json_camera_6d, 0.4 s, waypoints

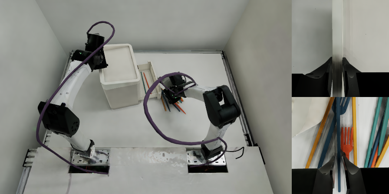R 156 24 1063, -26 16 95, 78 -55 30, 11. L -240 -170 890, -18 -25 95, 97 -21 13, 15. Camera 950, 0 -50 -87
{"right": {"position": [0.156, 0.024, 1.063], "rotation": [-0.567, -0.823, -0.022, 0.781, -0.546, 0.305], "gripper": 0.011}, "left": {"position": [-0.240, -0.170, 0.890], "rotation": [-0.169, -0.945, -0.279, 0.969, -0.211, 0.128], "gripper": 0.015}}

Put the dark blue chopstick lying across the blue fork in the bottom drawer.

{"right": {"position": [0.156, 0.024, 1.063], "rotation": [-0.567, -0.823, -0.022, 0.781, -0.546, 0.305], "gripper": 0.000}, "left": {"position": [-0.240, -0.168, 0.896], "rotation": [-0.174, -0.951, -0.257, 0.968, -0.213, 0.131], "gripper": 0.000}}
